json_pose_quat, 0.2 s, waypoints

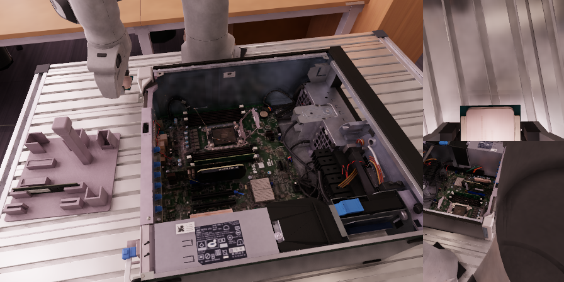R 140 -200 23, -8 -7 -99, 95 30 -10, 52. Camera 595 219 510, -55 -20 -81, -32 95 -1
{"arm": {"position": [0.140, -0.200, 0.023], "rotation": [0.011, -0.587, -0.808, 0.052], "gripper": 0.052}}

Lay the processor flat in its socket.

{"arm": {"position": [0.153, -0.200, 0.052], "rotation": [-0.027, -0.667, -0.743, 0.044], "gripper": 0.042}}
